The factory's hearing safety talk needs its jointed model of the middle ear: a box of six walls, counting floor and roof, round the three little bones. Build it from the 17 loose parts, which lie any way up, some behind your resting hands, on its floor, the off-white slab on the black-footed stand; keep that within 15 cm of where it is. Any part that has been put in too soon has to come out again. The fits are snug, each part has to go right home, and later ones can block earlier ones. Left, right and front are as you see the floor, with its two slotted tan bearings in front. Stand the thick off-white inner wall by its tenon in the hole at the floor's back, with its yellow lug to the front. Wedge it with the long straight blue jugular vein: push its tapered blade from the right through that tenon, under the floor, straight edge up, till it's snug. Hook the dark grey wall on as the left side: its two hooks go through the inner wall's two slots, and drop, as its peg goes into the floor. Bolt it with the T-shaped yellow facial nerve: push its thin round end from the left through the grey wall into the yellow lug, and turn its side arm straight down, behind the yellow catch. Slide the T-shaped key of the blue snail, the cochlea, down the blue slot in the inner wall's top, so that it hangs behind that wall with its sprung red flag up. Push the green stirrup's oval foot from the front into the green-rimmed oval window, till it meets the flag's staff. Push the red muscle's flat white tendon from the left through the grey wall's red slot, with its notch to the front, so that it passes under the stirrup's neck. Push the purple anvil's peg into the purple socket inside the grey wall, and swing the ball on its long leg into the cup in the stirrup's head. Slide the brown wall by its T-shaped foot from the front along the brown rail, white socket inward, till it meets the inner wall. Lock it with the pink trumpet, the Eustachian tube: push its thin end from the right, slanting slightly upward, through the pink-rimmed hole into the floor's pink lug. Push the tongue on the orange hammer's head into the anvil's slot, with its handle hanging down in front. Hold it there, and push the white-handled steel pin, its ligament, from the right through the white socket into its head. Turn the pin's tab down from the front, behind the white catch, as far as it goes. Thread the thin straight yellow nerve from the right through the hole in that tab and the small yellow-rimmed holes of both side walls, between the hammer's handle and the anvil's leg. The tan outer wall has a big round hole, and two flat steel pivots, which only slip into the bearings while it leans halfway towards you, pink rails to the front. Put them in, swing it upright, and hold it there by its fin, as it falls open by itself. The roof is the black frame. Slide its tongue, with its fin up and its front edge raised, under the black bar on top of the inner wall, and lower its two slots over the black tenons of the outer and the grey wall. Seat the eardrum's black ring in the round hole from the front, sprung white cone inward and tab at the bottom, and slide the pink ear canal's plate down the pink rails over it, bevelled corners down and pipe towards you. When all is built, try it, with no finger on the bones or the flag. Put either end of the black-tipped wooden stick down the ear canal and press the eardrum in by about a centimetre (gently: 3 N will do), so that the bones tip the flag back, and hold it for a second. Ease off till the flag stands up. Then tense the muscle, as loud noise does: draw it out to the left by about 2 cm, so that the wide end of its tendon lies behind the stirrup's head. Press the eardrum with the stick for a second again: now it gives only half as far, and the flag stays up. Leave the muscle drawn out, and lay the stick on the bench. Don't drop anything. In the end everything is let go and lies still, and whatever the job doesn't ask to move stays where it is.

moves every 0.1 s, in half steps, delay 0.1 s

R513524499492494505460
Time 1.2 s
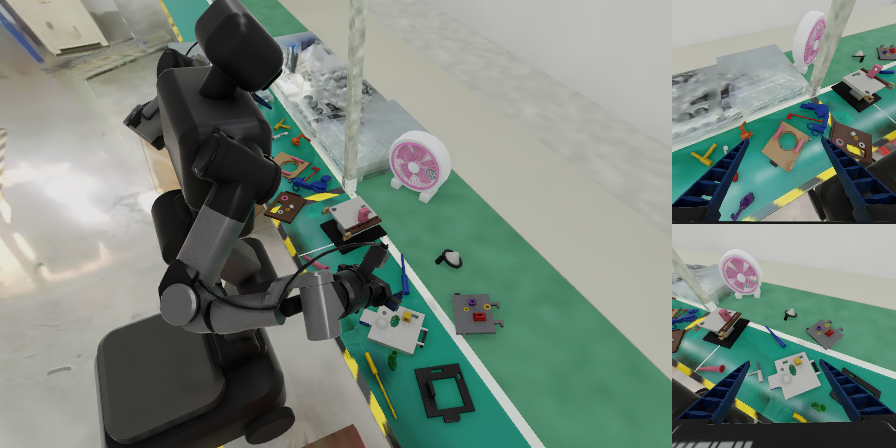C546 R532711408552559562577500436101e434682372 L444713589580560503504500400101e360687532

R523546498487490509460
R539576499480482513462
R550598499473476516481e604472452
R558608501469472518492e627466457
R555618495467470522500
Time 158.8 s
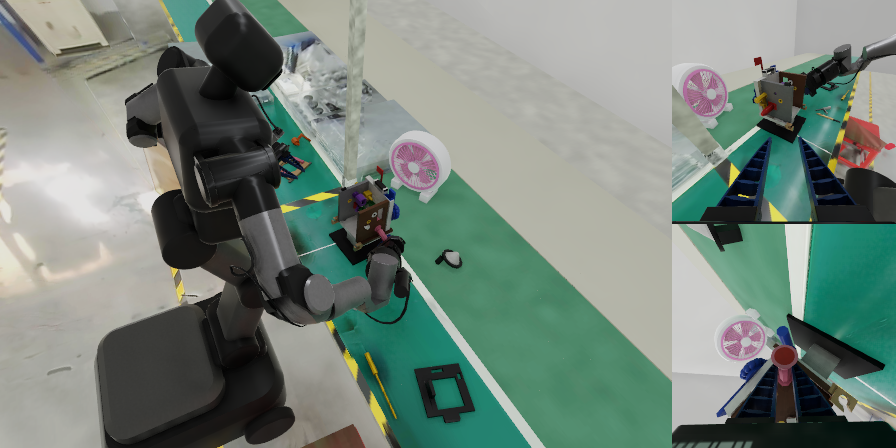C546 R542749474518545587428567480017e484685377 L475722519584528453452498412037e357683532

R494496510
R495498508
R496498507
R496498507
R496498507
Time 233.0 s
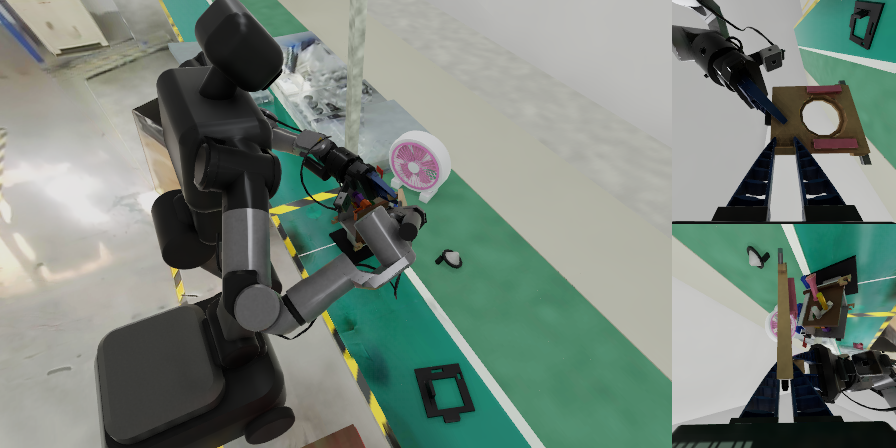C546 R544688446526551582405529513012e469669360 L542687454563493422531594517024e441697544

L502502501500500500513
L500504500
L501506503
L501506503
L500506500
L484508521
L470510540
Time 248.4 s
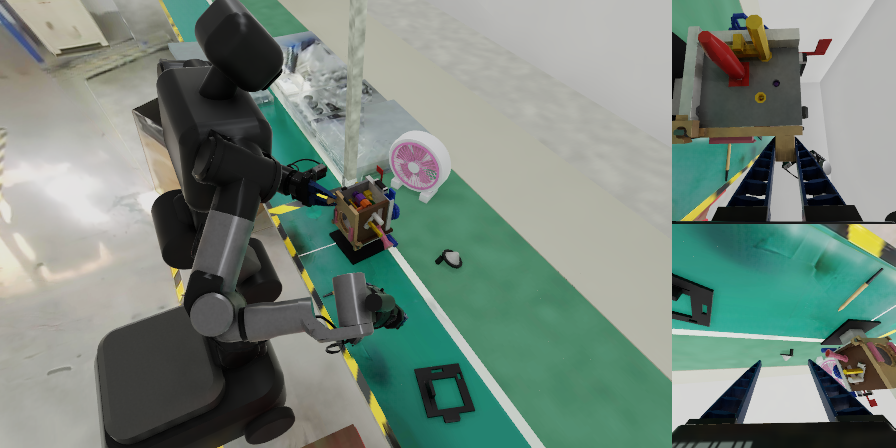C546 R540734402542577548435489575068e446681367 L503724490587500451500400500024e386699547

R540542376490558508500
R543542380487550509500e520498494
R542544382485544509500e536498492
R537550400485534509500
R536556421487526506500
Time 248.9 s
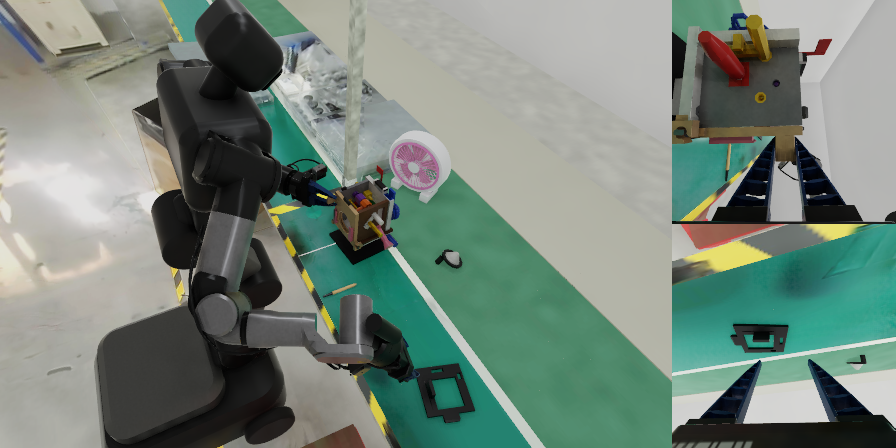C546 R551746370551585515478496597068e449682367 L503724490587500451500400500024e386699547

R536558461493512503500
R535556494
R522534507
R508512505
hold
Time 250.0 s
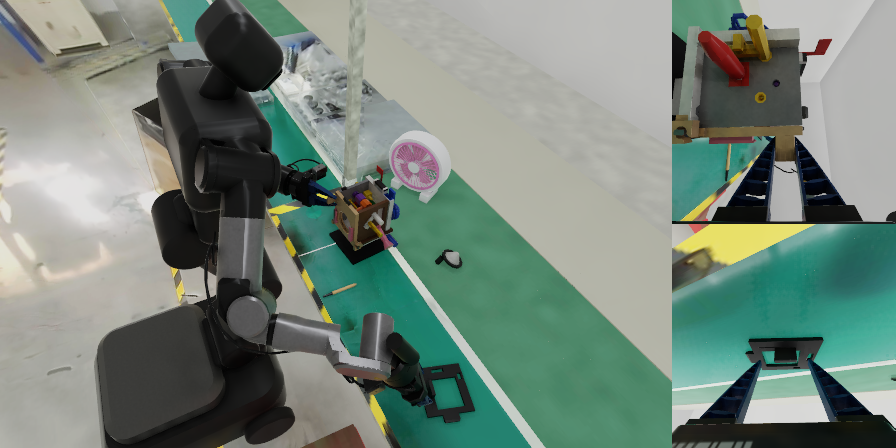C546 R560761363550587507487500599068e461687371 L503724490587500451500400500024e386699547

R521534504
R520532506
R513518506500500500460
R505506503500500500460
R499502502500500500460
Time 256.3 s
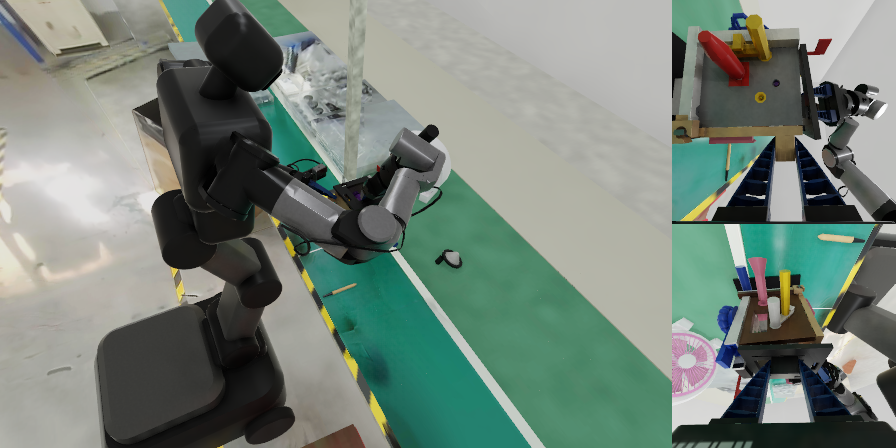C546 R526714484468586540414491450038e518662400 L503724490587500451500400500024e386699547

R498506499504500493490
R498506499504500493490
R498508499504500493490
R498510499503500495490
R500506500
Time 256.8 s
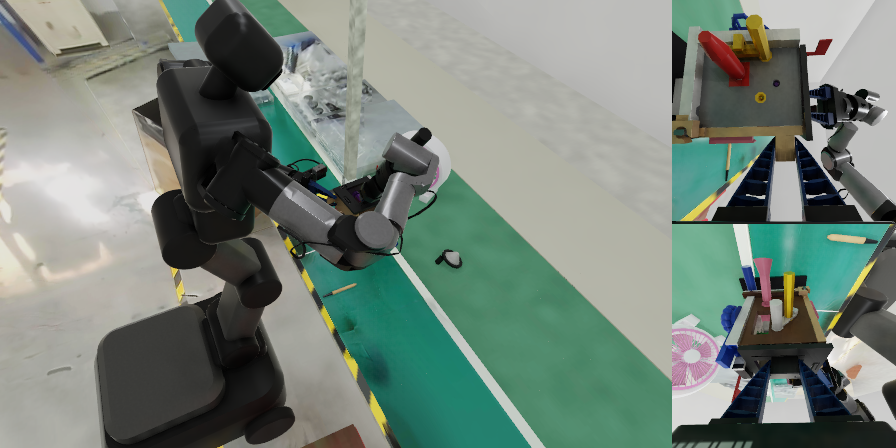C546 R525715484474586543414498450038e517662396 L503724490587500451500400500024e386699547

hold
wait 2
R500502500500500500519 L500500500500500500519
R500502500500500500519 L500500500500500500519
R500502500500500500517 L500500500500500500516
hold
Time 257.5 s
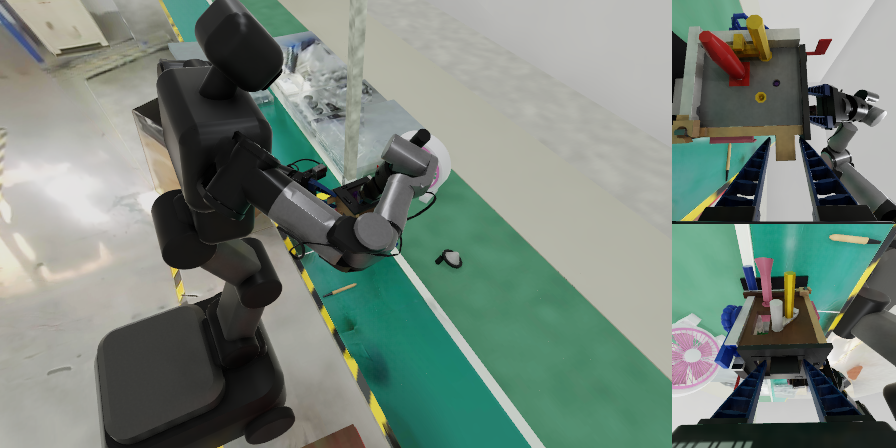C546 R525715484474586543414499449054e516662395 L503724490587500451500400500041e385699548

hold
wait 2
R506480490 L478500512
R511458479 L459500524
R531448465500498493500 L440504538506500499500
R543450459499494487500 L434502544509500496500
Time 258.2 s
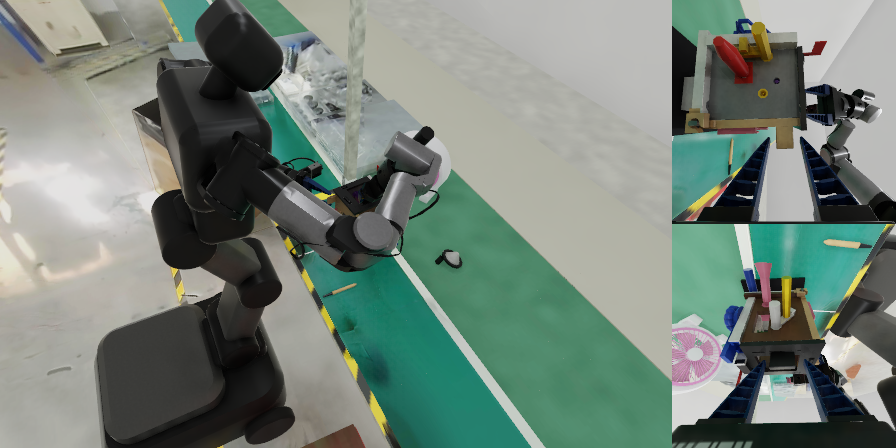C546 R527711481474587543414499449055e516660394 L497724493587499450499400499041e381696549

R564486451491482473540 L447502542528504489500
R583518448485470460540 L465500537547506482500
R582538453477464457533 L476496537556508479500
R580542460475462458514 L478496535558508480500
R573550475475460458505 L478496535559508478500
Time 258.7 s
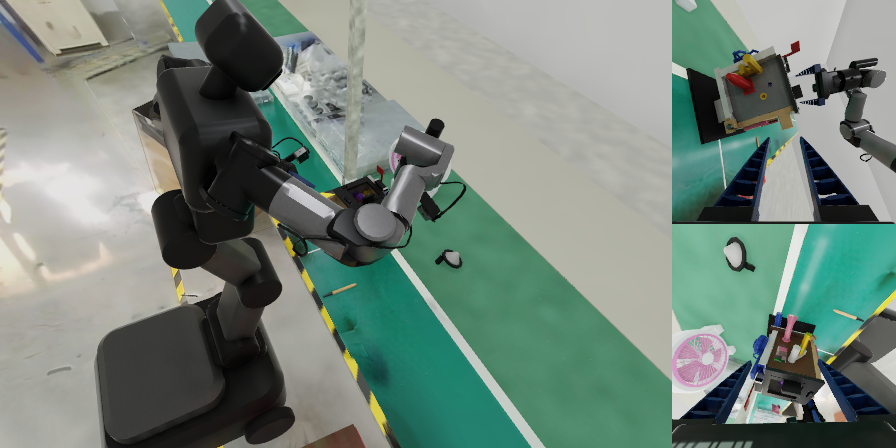C546 R545713469493596527431515429098e518655394 L487724502585506447485407466041e373687555

R571558481475460458500 L478496535560508476500
R564572489479458458500 L478498538559508478500
R559582493482458458500 L476498537559508478500
R555588492480460457500 L478498535559508478500e469466500
R555588492481460455500 L478498535559508478500
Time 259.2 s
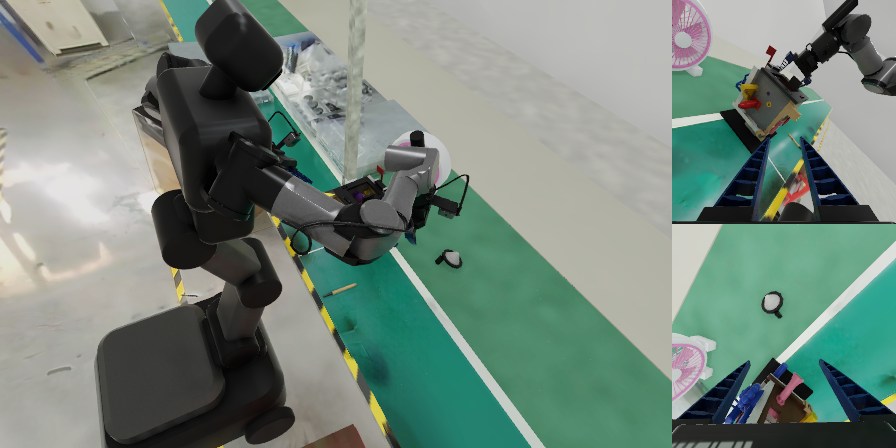C546 R565730464527596511470520407100e519659399 L481723511583517446464444426041e367677560

R560578502476460459500 L478496538559508478500
R566572511470462462500 L478498535559508478500
R564566526474470470500e494550558 L481498530548506483500
R556566531482476477500e489550562 L485498524536504488500
R544562521492488490500 L491498514520502491500
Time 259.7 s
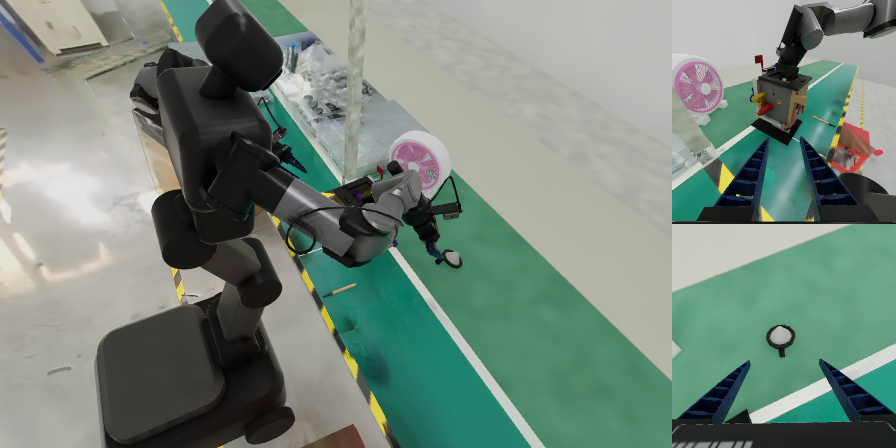C546 R583748468556582506507503400100e517669407 L476722519583527451452492413041e361670558

R533556504 L497500505507500497500
R522526500
R506506502
R502498504
hold
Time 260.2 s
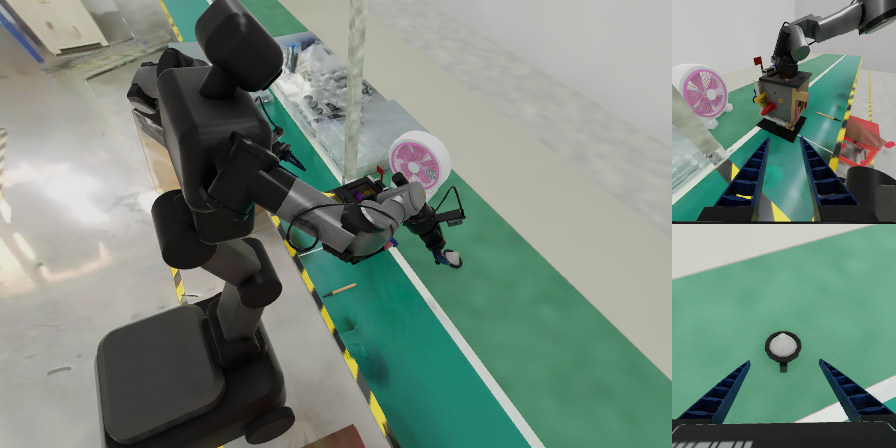C546 R588757469558581506510500400100e516674414 L475722520584528453451499413041e359669557

hold
R501498503
R501498503
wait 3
R512516503
R524530503
R525536502
R523532501
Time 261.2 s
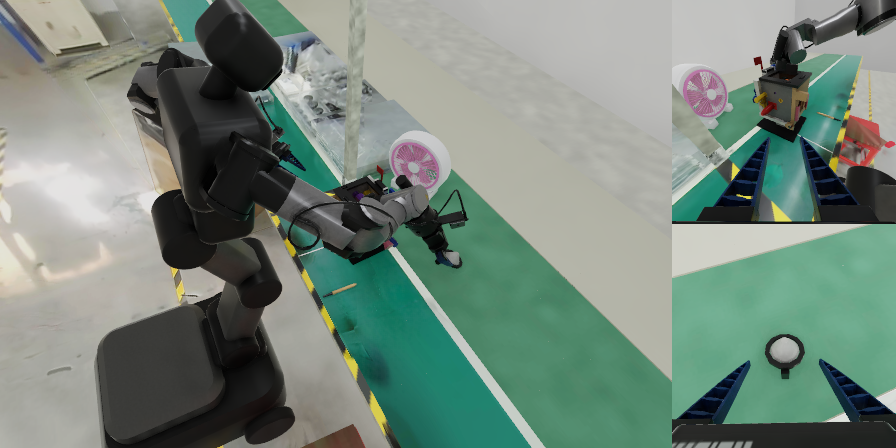C546 R591761470558581506510500401100e515675418 L475722520584528453451499413041e359669557

R521530501
R522530502
R522530502
R521530501
R513516499500502500460
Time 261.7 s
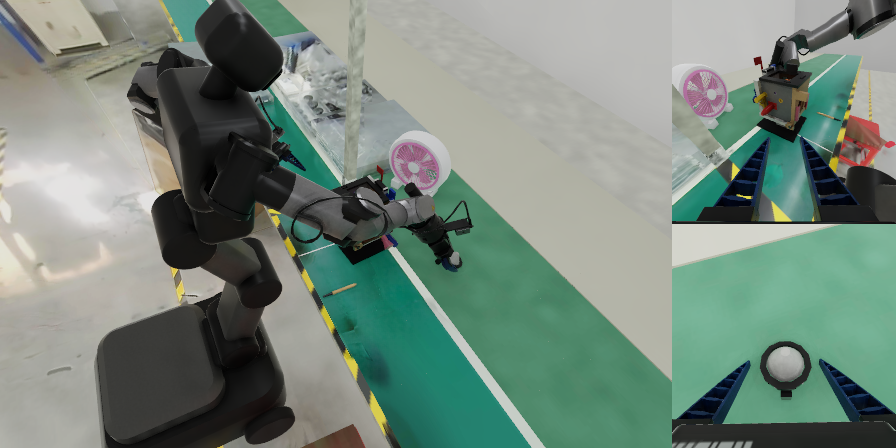C546 R597769470558581507511500401100e513677429 L475722520584528453451499413041e359669557

R506504499500502500460
R503498499501500498460
R500498500500500500460
R499500497500500500460
R500500496500502500460
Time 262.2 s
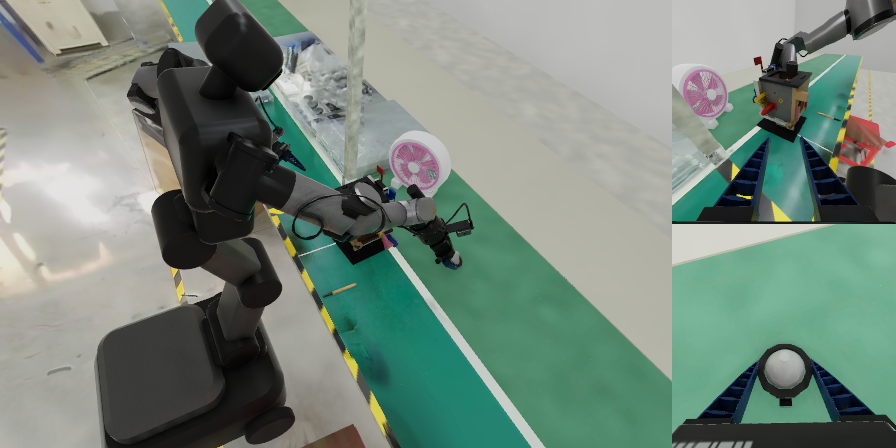C546 R598770471558581506510501401072e513678433 L475722520584528453451499413041e359669557

R501484498
R499466497
R502456497
R502458497
R501476498
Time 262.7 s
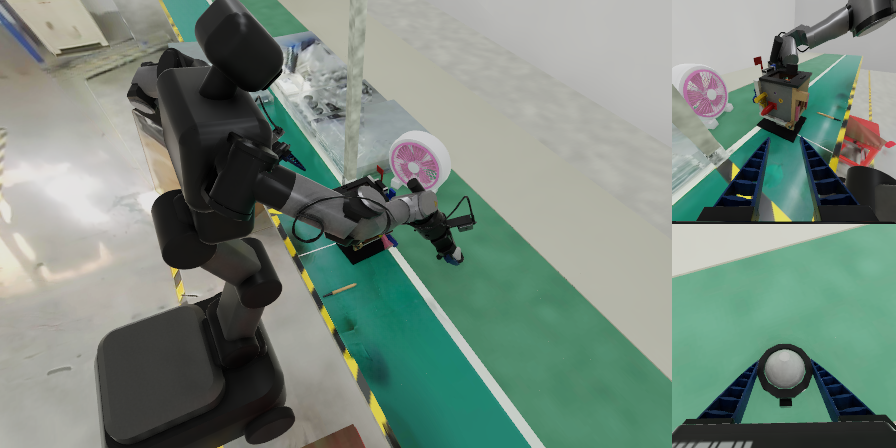C546 R598763471558581506510500400072e515676428 L475722520584528453451499413041e359669557

R500492500
hold
hold
R502498497
R502498497
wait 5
R492490497510510506490 L520480491506506490488
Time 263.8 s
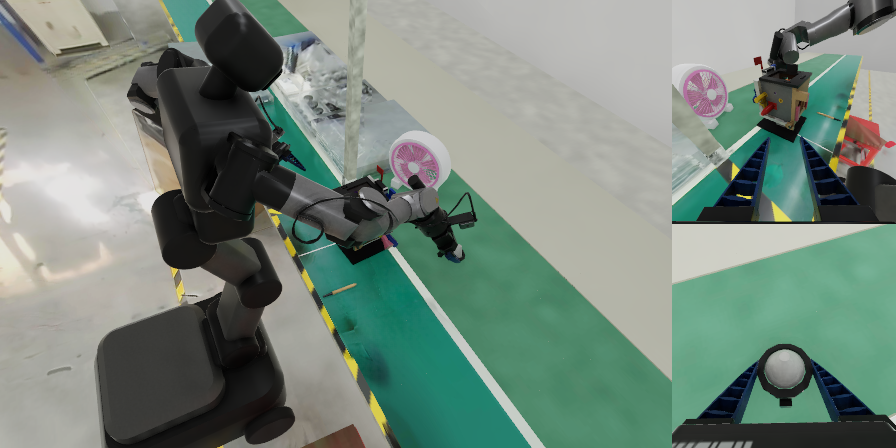C546 R598761471558581506510500400072e516674425 L475722520584528453451499413041e360670558

R485480498521520511490 L538462481515512481488
R482466495531532515490 L567438476524522466493
R474462493537538521490 L584424475530530457500
R474456493538540522490 L594426472536536454500
R472454492539544525490 L592434466541538455500
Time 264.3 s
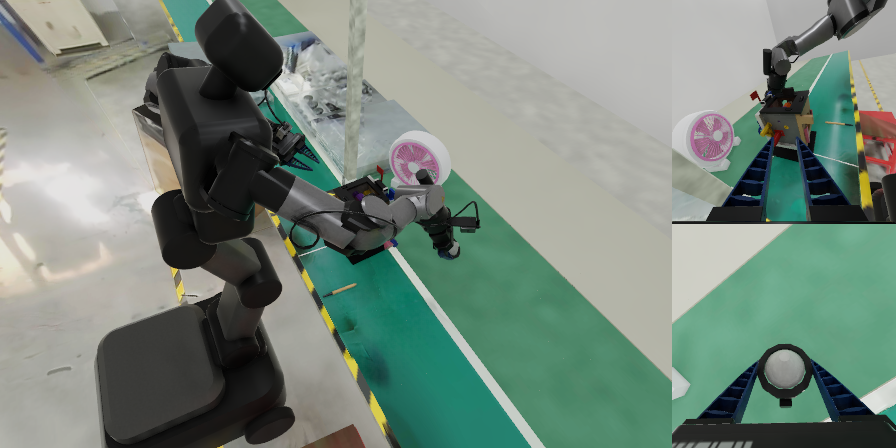C546 R593754470549586513483524404072e517672415 L489709516580517443440529425030e371676564

R470454495539544525490 L586444458544536457500
R471452493539544525490 L580450449547534456500
R469454492539544525490 L572458439548534457500e618522523
R470452491541544526490 L570462435547534459500e622516513
R469452490541544526490e477510450 L568466430547532459500
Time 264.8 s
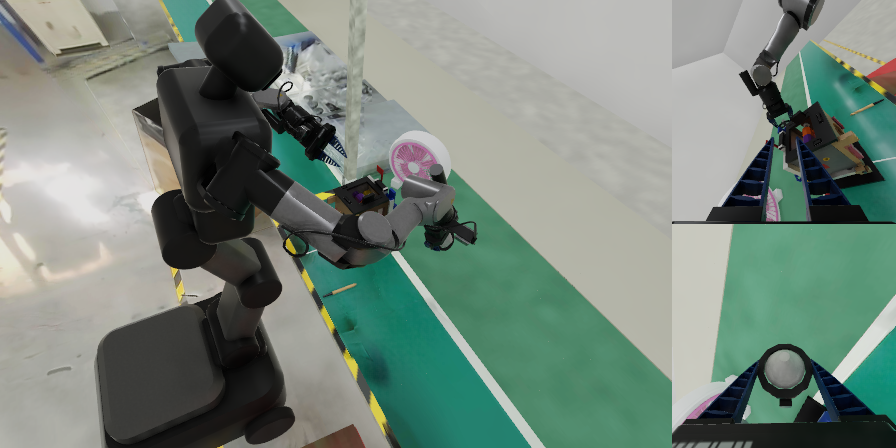C546 R585742469536589528440545434072e515670402 L510697504566517427443575467030e400682573

R470452488539546525490e473514450 L569470425550530458500
R468454491541544526490 L566472419550530458500
R468454491542542524490 L567472417550530458500
R470452488542544524490 L570472416550528458500
R467452489542544524490 L574472417550528458500
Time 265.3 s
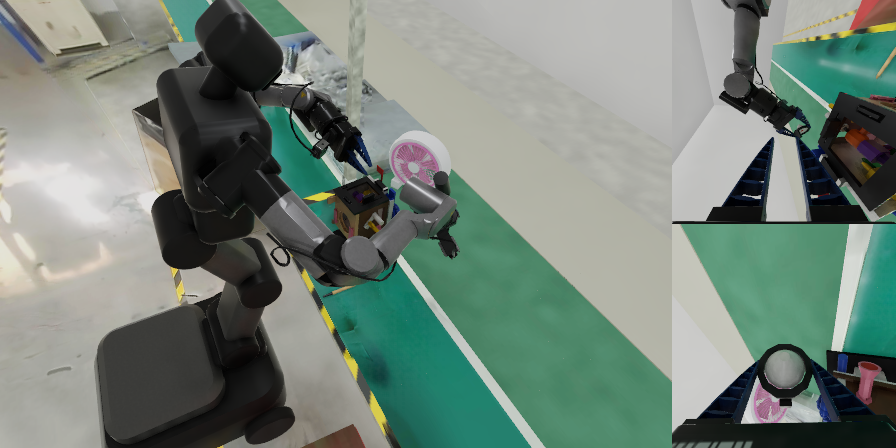C546 R577729467531583547412543482072e508672389 L528690486555529421474595517030e431679572

R468450487543542522490 L583468425548528457500e622468442
R466450486543542522490 L593466436544526457500e612462431
R467452484543542522490 L593470455532520468500
R468450487544540521490 L585480466524516477500
R469452485544540523490 L561502463514508490500
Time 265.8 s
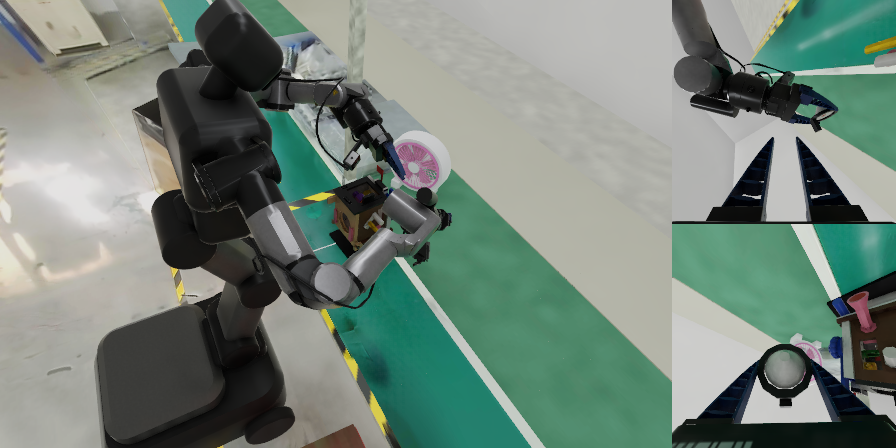C546 R569715465537567564408521532072e494675376 L550683471550540423514584553030e458670559

R469452485546540524490e423538480 L540518452
R471452486548538526490e422540488 L516520467
R474454486548536526490 L503508488
R480464487538530522490
R483472489529524518490
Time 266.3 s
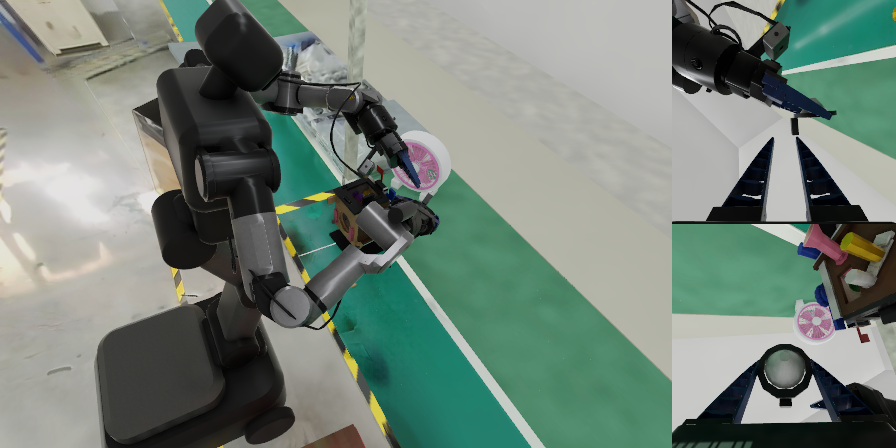C546 R562702462548548573424481562072e478682371 L557684465550541424517581555030e465668551

R492484495515512510490 L499504497
R497494498505502503490 L499504497
hold
hold
hold
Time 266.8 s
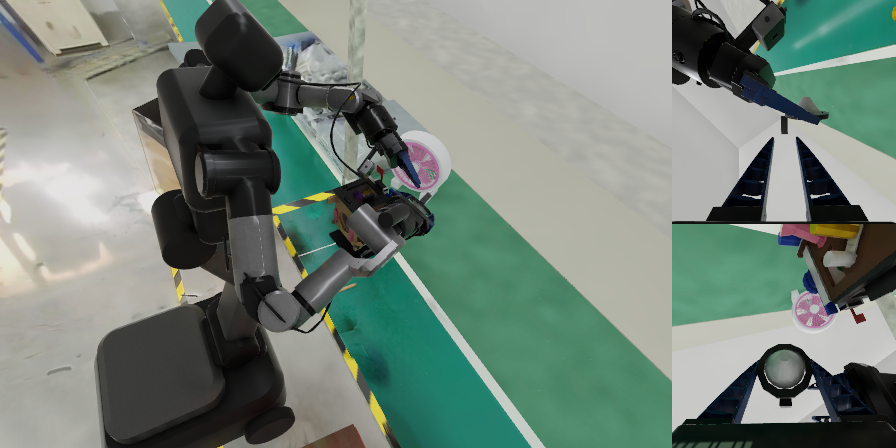C546 R560699461550544574430470565072e472685372 L557684465550542424517581556030e465668550

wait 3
L509504489
L518510478
L519514470
L519516470
L518514471
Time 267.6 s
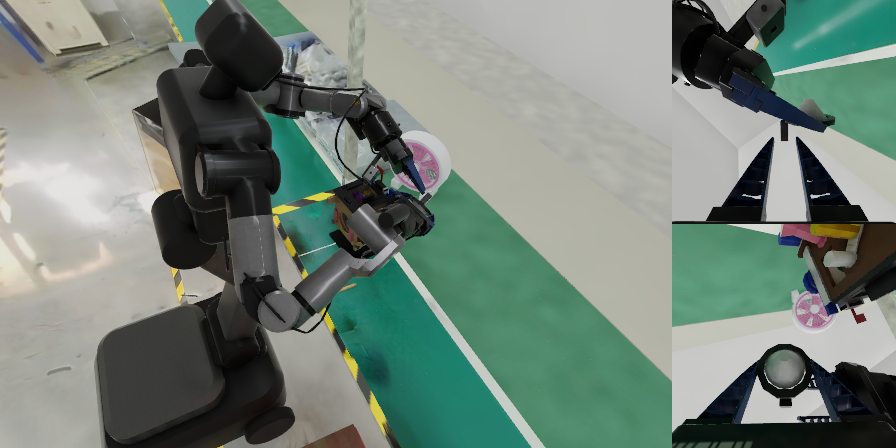C546 R560700461550544574430470565072e472685372 L561687460550542424517581556030e468668546

L518514471
L509508482501500498469
L502502494501500498469
L500500500500500500483
L499500502500500500489
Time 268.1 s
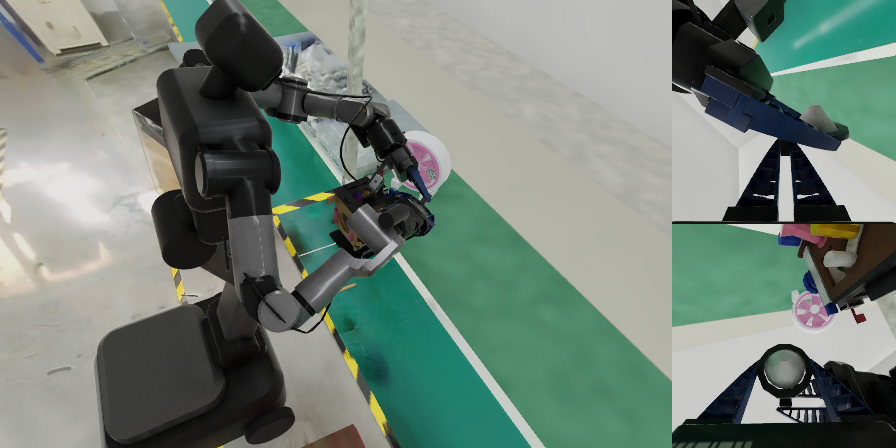C546 R560700461550544574430470565072e472685372 L563689456550542424518581556011e470668541

L499500502500500500489
L499500502500500500489
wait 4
R501502498500502500515
R501502498500502500515
R501502498500500500513
R499500502
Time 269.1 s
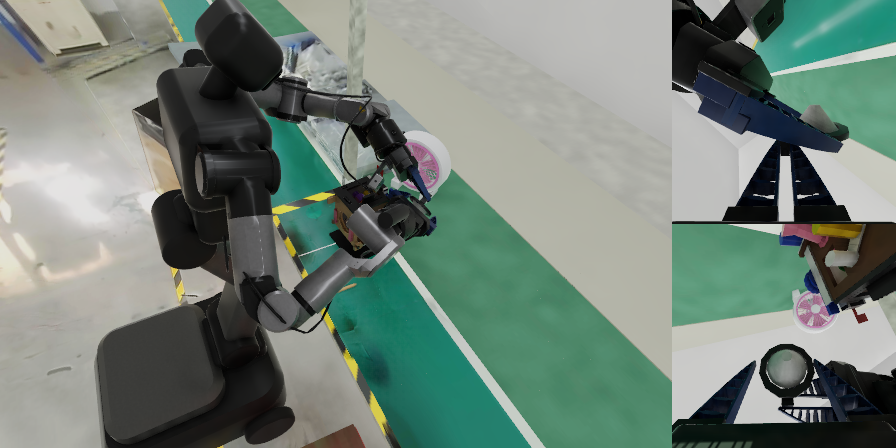C546 R561700461551544574431470566084e472685371 L563689456550542424518581556011e470668541

hold
hold
hold
R490490486
R478480472
R470476455
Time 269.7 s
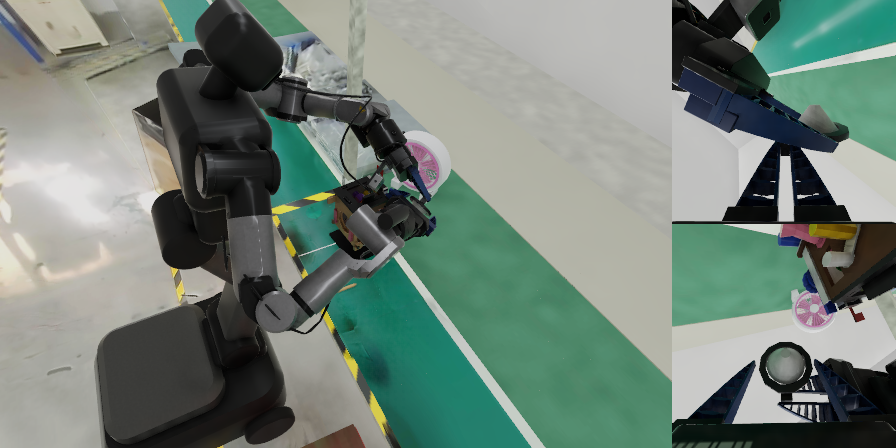C546 R559698459550544574430470565085e471684370 L563689456550542424518581556011e470668541

R465474447
R467476451
R472480458 Le505486508
R477498473488500485500 L509496523492490502490e494494525
R481516485479500473500 L520492551483478504490
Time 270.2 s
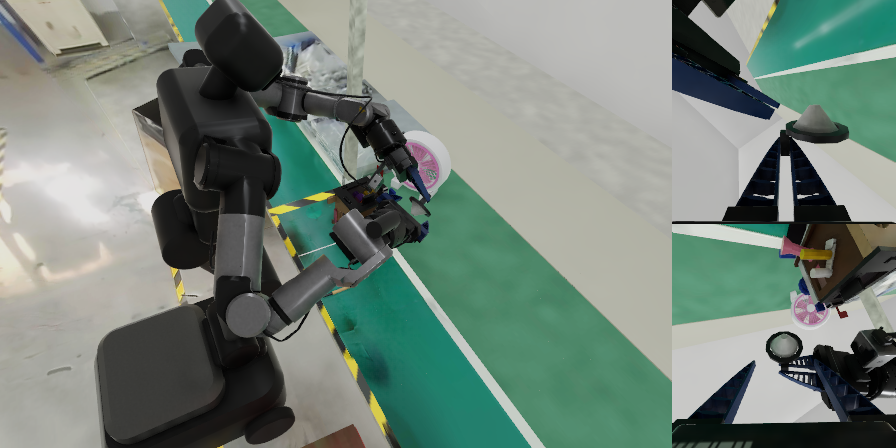C546 R552692449551544573430473566085e460679365 L563689456551541424516582555011e469668543

R475528494470496462500 L516494572469464511490
R474534496463492453500 L508494581460458518490
R474532496463488450500 L493496578457460523490
R474530496466486450500 L484494573455462526490
R477530495466484450500 L475490569453466529490
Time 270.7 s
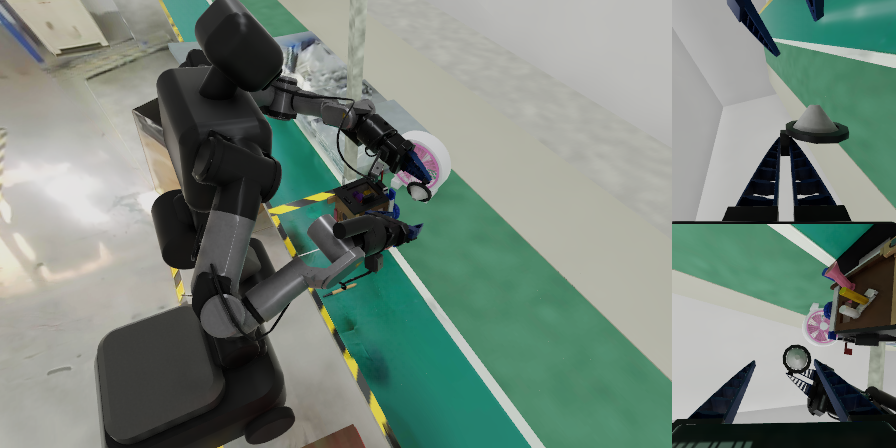C546 R548698446565540564425525561085e448679366 L565687474569528434487595527011e459674553

R478530493464482451500e469458478 L467494567452468531490
R479530492466480453500e493438462 L459494561452472531490
R478532491463478453500 L451496554453476534490
R480534490463476453500 L445498550450480537490
R481530493464476451500 L438498546450484537490
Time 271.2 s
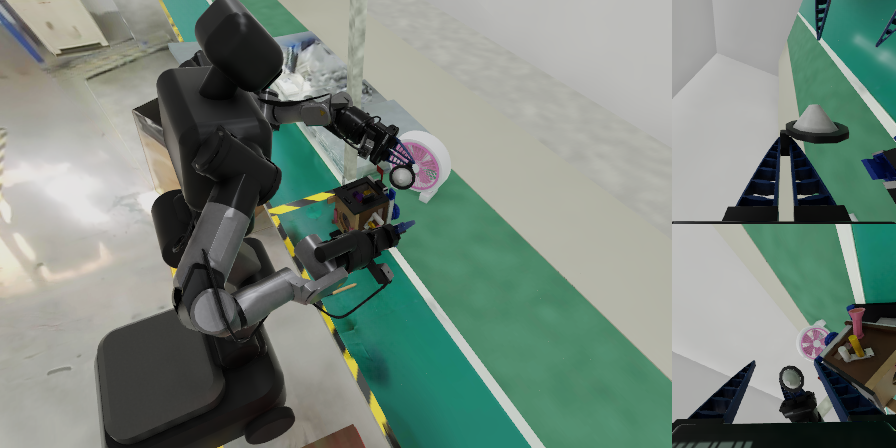C546 R545702444571526566442575532085e444668360 L555686488577524441457587478011e444688557

R478532493463474453500 L433502538449488539490
R478530493465474454500 L432502533449488539490
R482528491466472453500 L430506524448490541490e437530495
R484524492467472451500 L429506519448494541490
R485522493467472448500e523500501 L429508514447496540490
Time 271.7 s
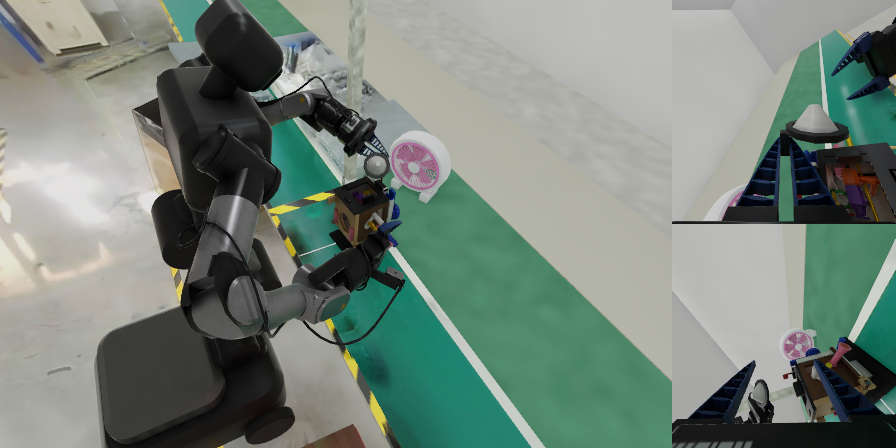C546 R541707442564517575480598495085e456656354 L537687495574524437434546440011e428695558

R485520493468472449500 L429510512447496540490
R485520493468472449500 L430514505447498540490
R485520493468470449500 L431514501447500540490
R485518493471470449500 L431518497447502540490
R487518494471470449500 L432520495447502540490
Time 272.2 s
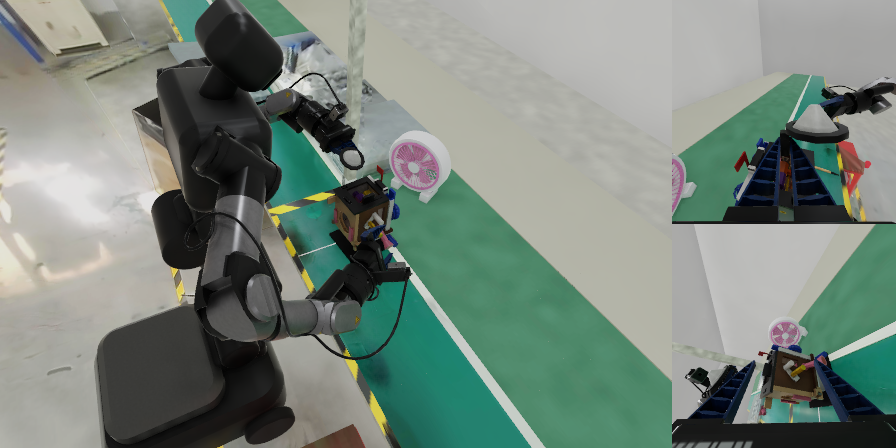C546 R536712441549513586533589468085e462656354 L518690496567516427428487432011e412700555

R484520495471470449500 L433522490445502541490
R484518495474468448500 L432524488445504538490e435518449
R483518494476468449500 L434530482443504537490e434518439
R483518494474466448500 L435532480442504539490
R480520494476464449500 L432542469443506537490
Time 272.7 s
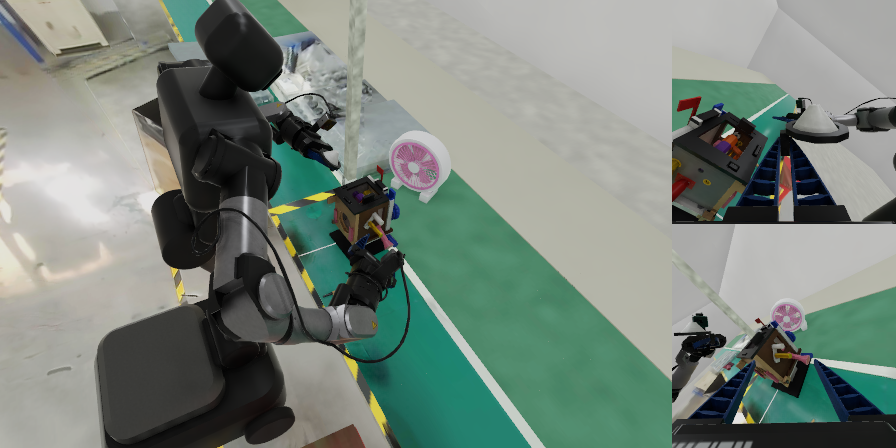C546 R531716439529517594578552466085e467658355 L501695492560499420440434455011e395703544

R483520494477464450500e515512507 L430552458443506537490
R480520494478462453500e517512506 L435574445448506533490
R483516494479460451500 L444588436454506528490
R486514496482464460500 L471604437474502519490
R489512495485470471500 L495612440491498511490
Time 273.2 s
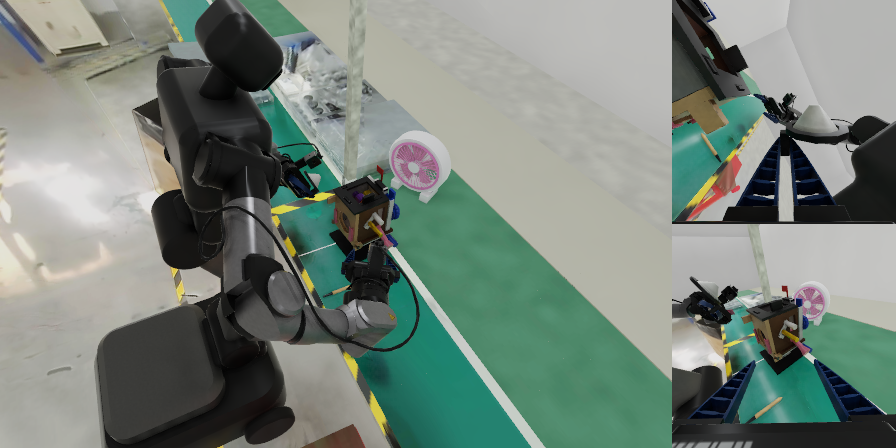C546 R525722437506529596599507492085e472659357 L485712479559481422460409492011e385705528

R492508497492484486500 L519614455505494510490
L533612467512492515490e537512497
L537602486502490530490e530508512
L530596493491490544490
L526570504485492543490
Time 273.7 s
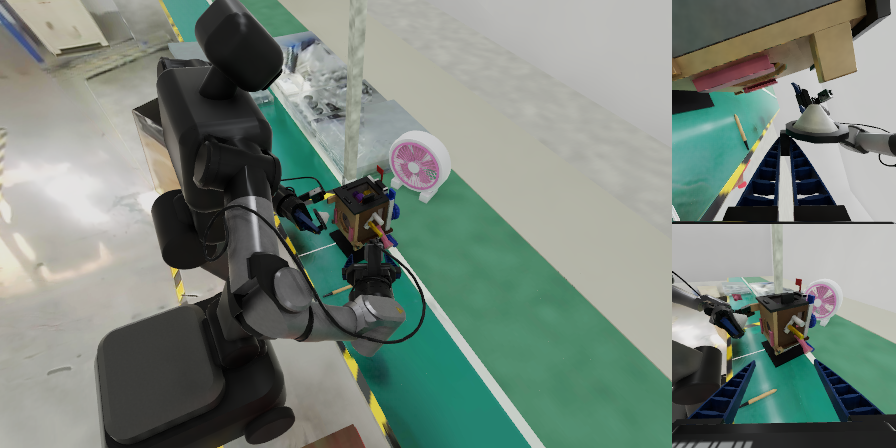C546 R525723437499533594600498502085e475658357 L491740471567493426479403490011e393707523

L521546508479494537490
L531524518486496522490
L541510521496498507490e537504535
L530498517e526502533
L505504503
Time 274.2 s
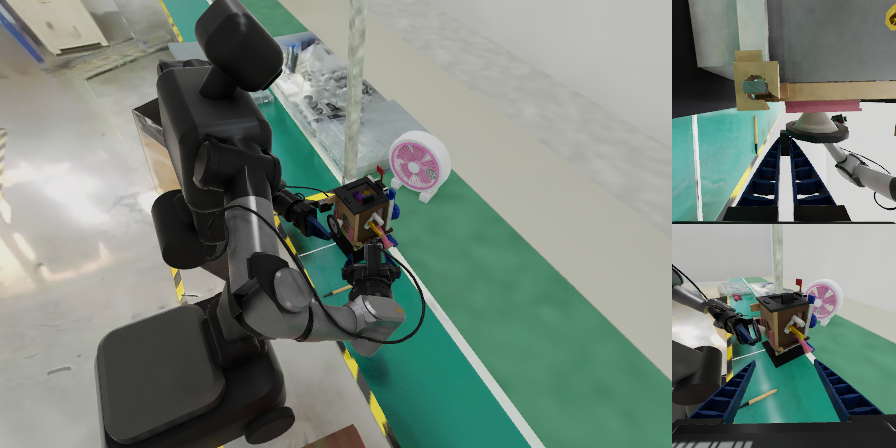C546 R524723437499533594600498502085e475658357 L499749475571500430500400500011e399709526

L498502496
hold
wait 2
L506500499
L513500499
L514500500
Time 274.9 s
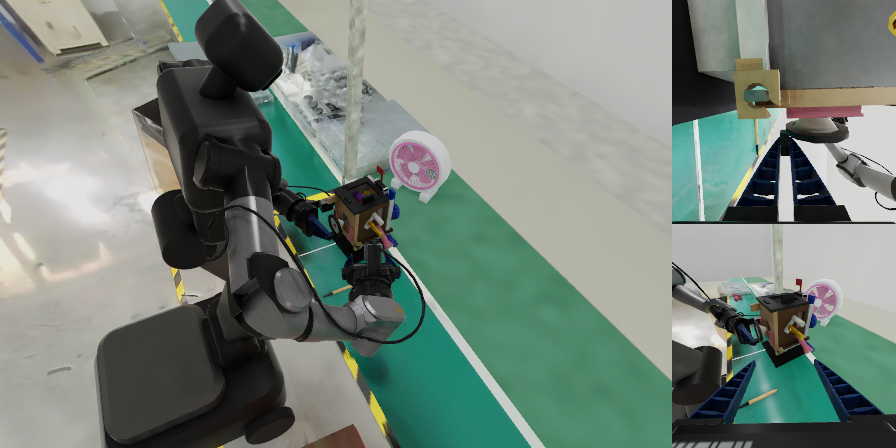C546 R524723437499533594600498502085e475658357 L499749475571500430500400500011e400708528

L514498500
L512500503e511498516
L511500505e513498520
L508504505
L511502505
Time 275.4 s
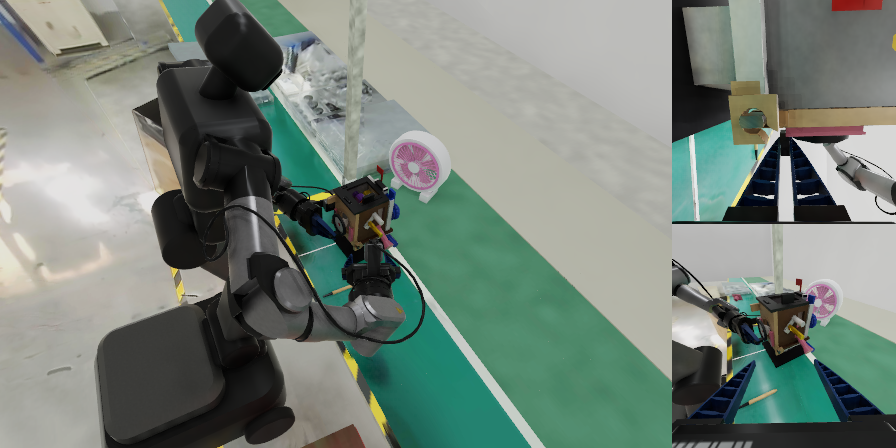C546 R524723437499533594600498502085e475658357 L503749476571500430500400500011e403709530

L510500506
L510498506
L512500507
L514500509e513498517
L514498509e512498519
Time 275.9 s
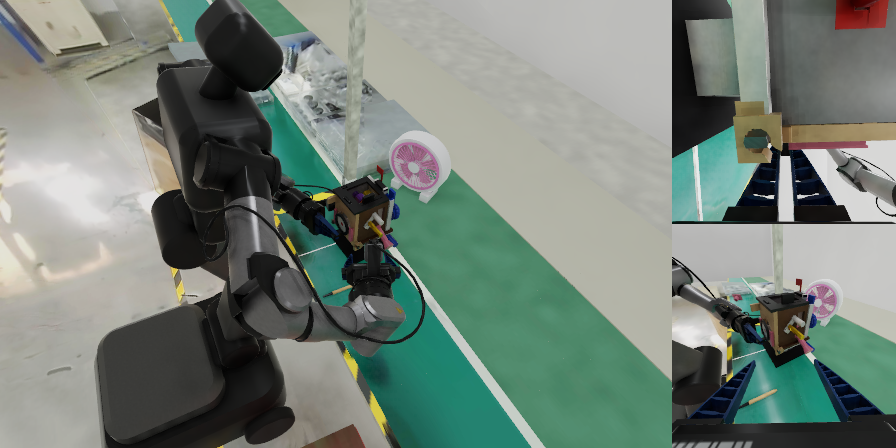C546 R524723437499533594600498502085e475658357 L505749477571500430500400500011e406709532

L508502505
L508502505
L510502506
L507500504
L505500503
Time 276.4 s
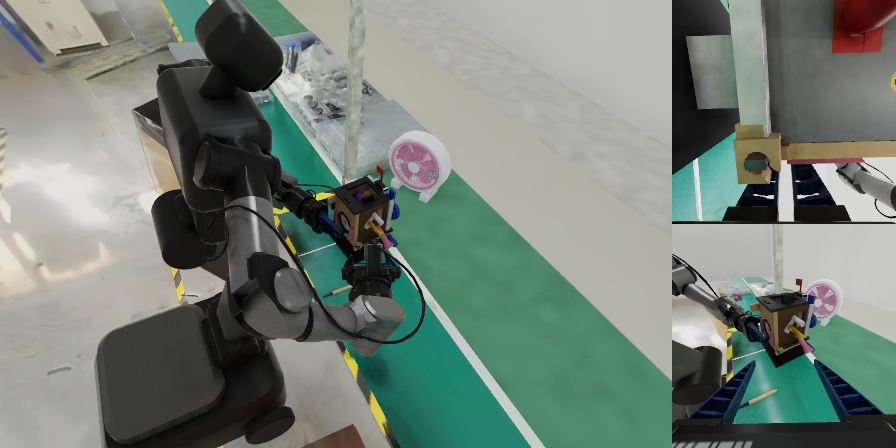C546 R524723437499533594600498502085e475658357 L507749478571500429500400500011e408708534

L503500502
L503500502
L503500502
L503500502
L503500502
L503500502
L503500502500498500519
L503500502500498500519
L501500503500498500515
hold
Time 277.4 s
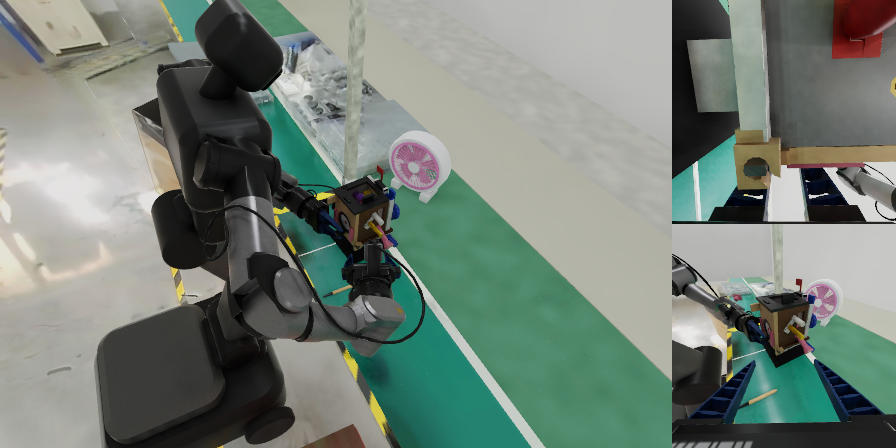C546 R524723437499533594600498502085e475658357 L508749479571500430500400500028e408708534

hold
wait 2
L481500519
L463500536
L450502553503502502500
L444500559505504503500
